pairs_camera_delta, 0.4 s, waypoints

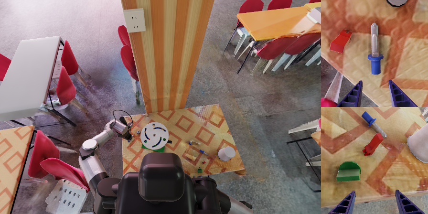R 345 540 1126, 31 -45 84, 87 -21 -44, 54. L -289 281 1273, 7 47 88, 89 38 -27, 37. Camera 1314, -2 -48 -88

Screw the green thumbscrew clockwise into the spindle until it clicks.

R: position x=-34 y=+9 z=+8 rotation rx=+2.4 ry=-5.9 rz=-2.1 grip=+1 | L: position x=+0 y=+0 z=+0 rotation rx=+0.0 ry=+0.0 rz=-0.1 grip=+1
